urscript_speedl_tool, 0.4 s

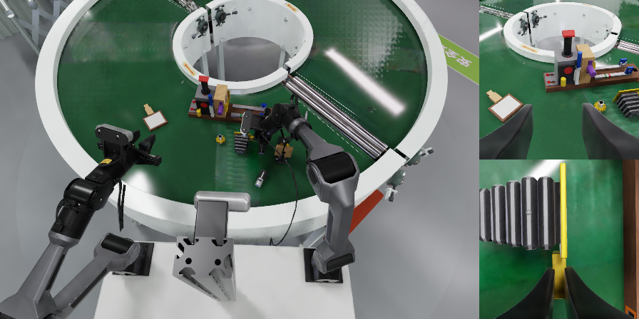R 66 865 554, -31 92 23, 15 -19 97, 10. L -247 640 408, 29 38 88, 95 -1 -31, 40. Camera 921, 1 88 47, 100 -1 0

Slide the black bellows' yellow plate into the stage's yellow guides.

speedl(in_tool([0.000, 0.000, 0.002, 0.00, 0.00, 0.00]), a=5) # right
rq_move(255) # right
speedl(in_tool([0.000, 0.000, 0.000, 0.00, 0.00, 0.00]), a=5) # left
rq_move(149) # left
